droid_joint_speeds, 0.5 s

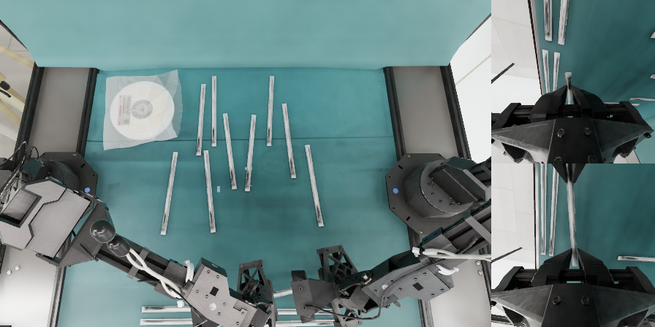R joints 41 6 36 -9 38 38, -212 -186 52, -5 20 -98, 98 18 -1, 7. L joints -28 41 -25 8 63 138, -240 -57 65, 3 -22 -97, 98 20 -1, 7. Camera -156 -16 796, 29 1 -96, 1 -100 -1

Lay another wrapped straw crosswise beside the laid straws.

[0.16, 0.16, -0.16, -0.09, 0.06, 0.54, 0.93, -0.01, 0.06, -0.03, -0.06, -0.06, 0.32, 0.91]
